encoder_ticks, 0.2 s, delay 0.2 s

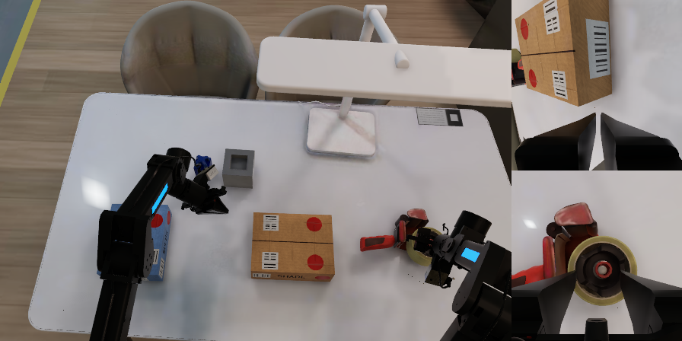R joints -30 133 73 -2 -8 166, 429 -473 100, 45 -9 -89, -24 -97 -2, 45. L joints -6 165 135 -59 46 1, 493 76 117, -10 -70 -71, 7 70 -71, 0. Camera 67 -26 1104, 49 2 -87, 3 -100 -1
1707,3562,2881,2027,1956,3937,45,1980,3929,3585,1375,2573,2057,0

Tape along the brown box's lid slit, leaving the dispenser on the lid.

1708,3559,2881,2028,1973,3941,46,1980,3929,3585,1375,2573,2057,0
